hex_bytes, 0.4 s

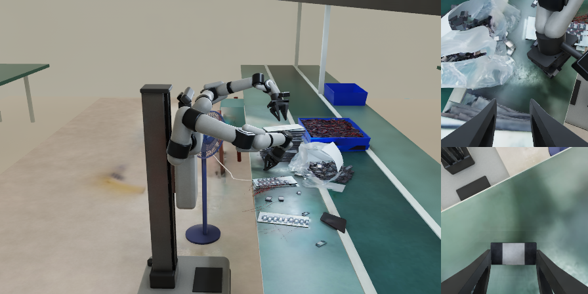R 238 800 1901, -42 87 24, 49 -1 87, 43. L 315 586 2028, 21 76 -61, -95 0 -32, 33. Base. Camera 834, 0 34 94, 100 0 0

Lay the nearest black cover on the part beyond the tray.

77A6FA5847907DE9129C18008008008008008009E3800800800
